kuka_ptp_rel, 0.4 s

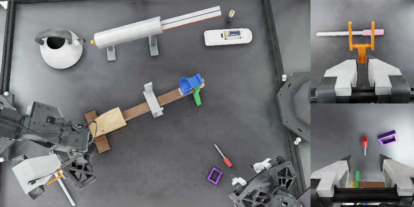R joints 48 5 34 -26 63 -55, -167 -222 71, 37 22 -90, -49 87 1, 46. L joints -14 9 28 -14 74 142, -116 219 71, -14 39 -91, 87 49 7, 11. Camera -164 -5 782, 26 -2 -97, -7 -100 0

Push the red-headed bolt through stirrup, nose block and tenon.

R: GRIP(45.2)
L: PTP_REL {A1 -0.11, A2 -0.15, A3 0.11, A4 -0.04, A5 -0.03, A6 -0.09}
L: GRIP(0.0)
